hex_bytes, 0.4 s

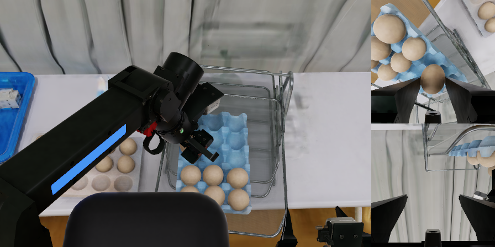R 235 613 264, -5 12 99, -100 -1 -5, 86. L 23 628 417, 29 92 28, -71 1 70, 41. Camera 856, 2 80 59, 100 -3 0

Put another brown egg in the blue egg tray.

8008008008008008000007E37CC81580C7FC7ED9C0
